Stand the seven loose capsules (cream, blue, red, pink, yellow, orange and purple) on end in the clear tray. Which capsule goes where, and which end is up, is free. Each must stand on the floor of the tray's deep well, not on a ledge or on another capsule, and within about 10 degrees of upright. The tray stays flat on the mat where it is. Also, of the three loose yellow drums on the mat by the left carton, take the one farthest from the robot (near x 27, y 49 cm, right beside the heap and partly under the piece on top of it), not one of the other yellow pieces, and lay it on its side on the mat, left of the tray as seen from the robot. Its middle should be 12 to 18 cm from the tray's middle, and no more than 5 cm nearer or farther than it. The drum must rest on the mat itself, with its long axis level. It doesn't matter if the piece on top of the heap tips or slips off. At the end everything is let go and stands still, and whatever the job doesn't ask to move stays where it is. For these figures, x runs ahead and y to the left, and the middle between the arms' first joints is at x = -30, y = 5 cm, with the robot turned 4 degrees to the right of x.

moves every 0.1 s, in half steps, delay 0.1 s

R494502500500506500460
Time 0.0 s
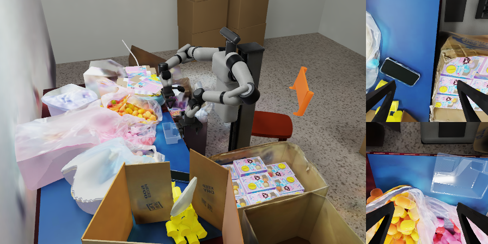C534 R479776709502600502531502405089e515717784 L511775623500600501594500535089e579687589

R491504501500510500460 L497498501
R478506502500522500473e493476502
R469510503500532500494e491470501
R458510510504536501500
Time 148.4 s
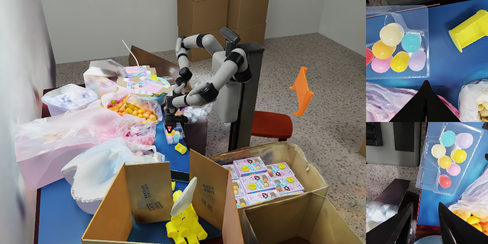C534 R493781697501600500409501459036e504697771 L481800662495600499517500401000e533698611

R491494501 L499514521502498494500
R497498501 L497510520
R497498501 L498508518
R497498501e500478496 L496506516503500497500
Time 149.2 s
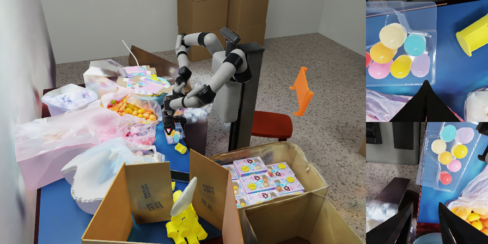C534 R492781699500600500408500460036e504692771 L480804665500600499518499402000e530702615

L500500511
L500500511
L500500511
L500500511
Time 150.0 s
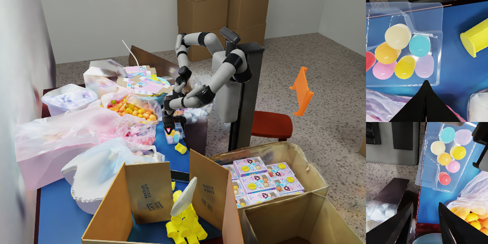C534 R492780698499600499409499459036e504692771 L480805666500600500518500402000e530703615

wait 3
L501504503
L501508503
L502510505
L502512505
L501512503
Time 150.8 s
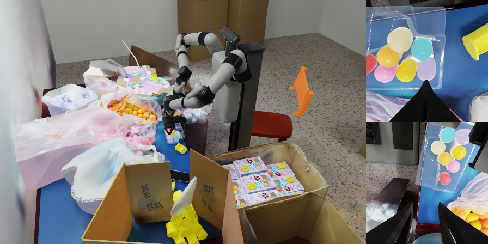C534 R492780698499600499409499460036e504691771 L481806667501600500518500402000e530704615

L500508500
L498508499
L498508499
L498510499
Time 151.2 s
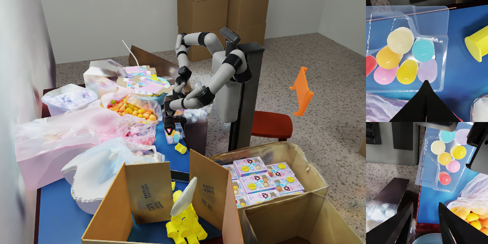C534 R492780698499600499409499460036e504691771 L481807668501600500518500402000e530705616

L497508501
L498508499
L499508502
L498508499
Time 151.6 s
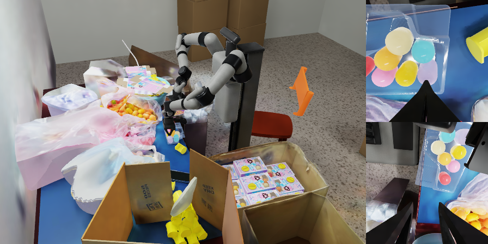C534 R492780698499600499409499460036e504691771 L481808668501600500518500402000e529706616

L498508499
L498506499
L500500500
hold
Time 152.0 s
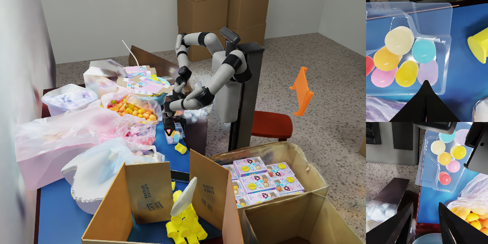C534 R492780698499600499409499460036e504691771 L480808668501600500518500402000e529707617

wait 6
L503502497
L503502497
L503502497
L504502495
L506500496
L505502493
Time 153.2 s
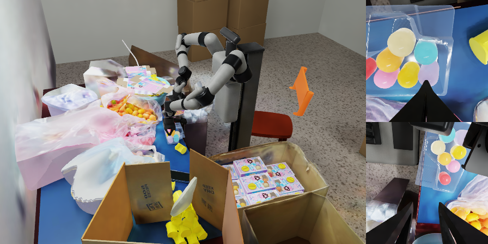C534 R492780698499600499409499460036e504691771 L481808669501600501518501402000e529707616

L505502491
L505502491
L505502491
L503500491
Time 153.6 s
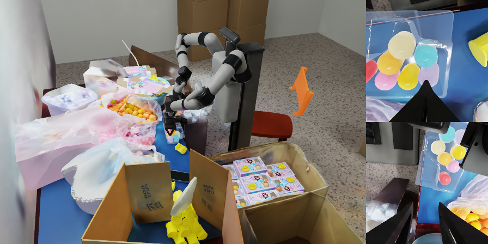C534 R492780698499600499409499460036e504691771 L482809669501600501518501402000e530706616

L504500489
L504502489
L503502491
L503500492
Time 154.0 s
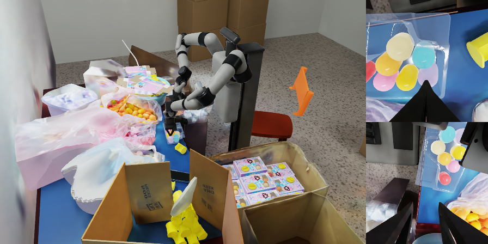C534 R492780698499600499409499460036e504691771 L482808668501600501518501402000e530706615

L502500494
L500500494
L500500494
L500500494
L500500500
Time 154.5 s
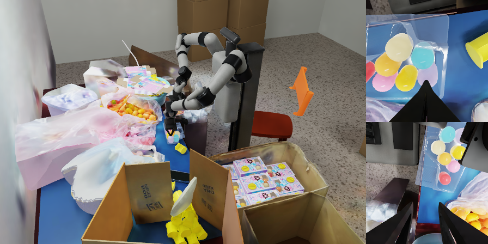C534 R492780698499600499409499460036e504691771 L483808668501600501518501402000e530706615

L500500500
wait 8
L501500498
L501500496
L502498494
L502498494
L500494494
L499490497
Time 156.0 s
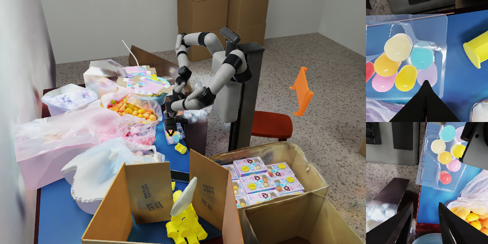C534 R492780698499600499409499460036e504691771 L483808667501600500518500402000e531705615

L497476497
L497462497
L491442484
L488430470
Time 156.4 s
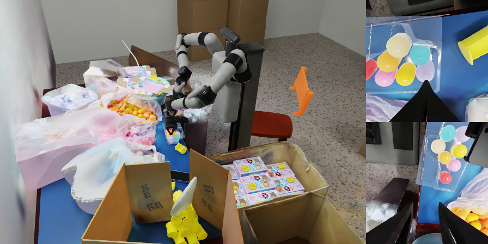C534 R492780698499600499409499460036e504691771 L484804666501600500518500402000e531702613

L480438467
L480452473
L493476489
L496488500
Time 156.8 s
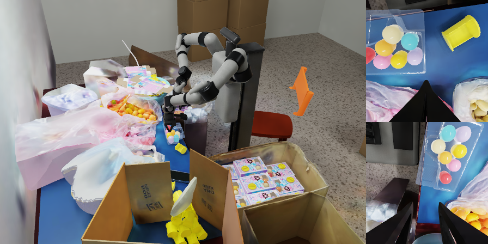C534 R492780698499600499409499460036e504691771 L482795660501600499518499402000e534695611

L496492505
L496492505
L496492505
L496492505
L496494505
L497496503
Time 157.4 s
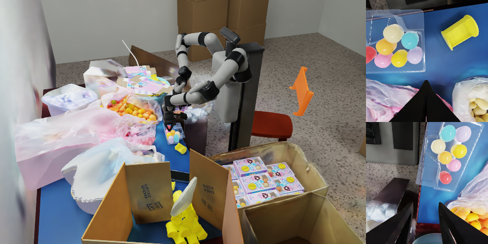C534 R492780698499600499409499460036e504691771 L481794660501600500518500402000e534695610

hold
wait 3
L501498498502500501540
L501494496502500501540
L503488492500500500540
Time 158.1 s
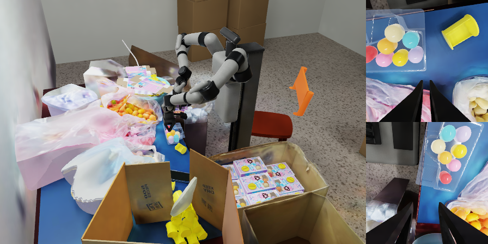C534 R492780698499600499409499460036e504691771 L481793660501600500518500402020e534694610

L503482491500500500530
L504480489500500500517
L503480486499500502506
L502486490
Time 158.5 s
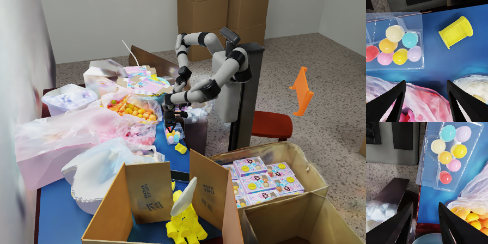C534 R492780698499600499409499460036e504691771 L482790658501600501518501402060e535692609

L503490492
L501496496
hold
hold
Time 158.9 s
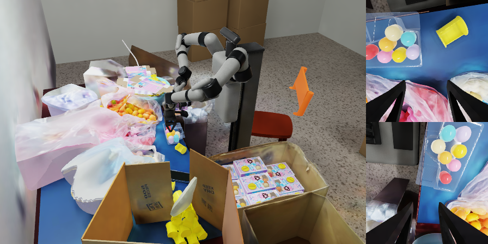C534 R492780698499600499409499460036e504691771 L482788657500600501517501402060e536690608

hold
hold
hold
hold
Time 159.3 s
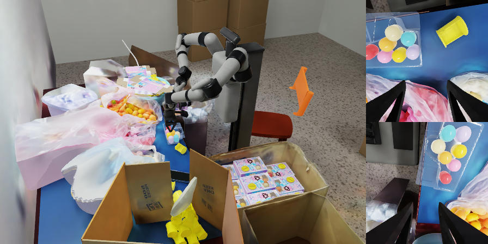C534 R492780698499600499409499460036e504691771 L482788657500600501517501402060e536690608

hold
hold
hold
hold
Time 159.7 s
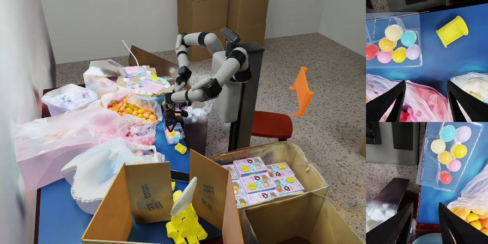C534 R492780698499600499409499460036e504691771 L482788657500600501517501402060e536690608

hold
hold
hold
hold
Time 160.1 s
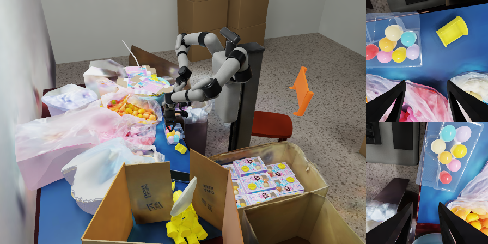C534 R492780698499600499409499460036e504691771 L482788657500600501517501402060e536690608

done
